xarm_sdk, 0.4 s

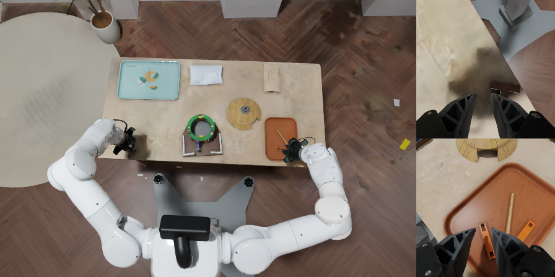R 429 -424 67, 34 36 -87, 71 -70 -1, 22. L 413 341 70, 0 -15 -99, -86 51 -7, 21. Camera 112 -71 1398, 26 2 -97, 5 -100 -1
right.set_servo_cartesian([428.9, -424.2, 66.8, -179.3, -29.7, 44.9])
right.set_gripper_position(239)
left.set_servo_cartesian([412.9, 341.5, 69.6, -175.8, -7.5, -121.4])
left.set_gripper_position(223)

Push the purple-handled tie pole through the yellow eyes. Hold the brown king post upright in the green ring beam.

right.set_servo_cartesian([423.7, -454.6, 57.8, -179.4, -29.2, 37.8])
right.set_gripper_position(246)
left.set_servo_cartesian([413.7, 374.8, 70.8, -177.9, -1.5, -125.0])
left.set_gripper_position(225)
